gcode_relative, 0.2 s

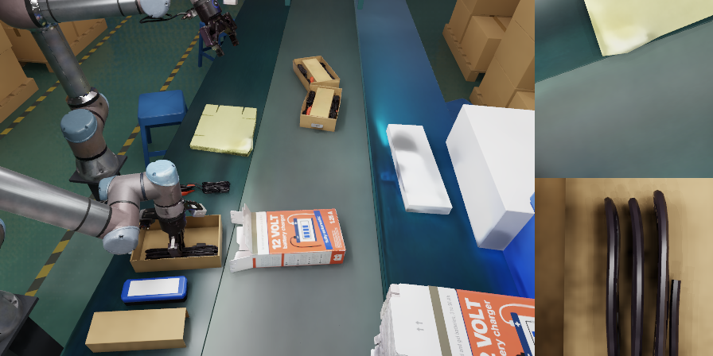R 440 -29 26, 3 -13 -99, -21 97 -14, 40. L 509 512 423, 47 -17 -87, 35 94 0, 87. Camera 789 -594 961, -10 70 -71, 99 14 0

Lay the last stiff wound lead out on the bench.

T1 G91 G1 X0.5 Y-0.1 Z19.7 A2.3 B0.3 C0.0 S0.5
T2 G91 G1 X0.0 Y0.0 Z0.0 A0.0 B0.0 C0.0 S87.6
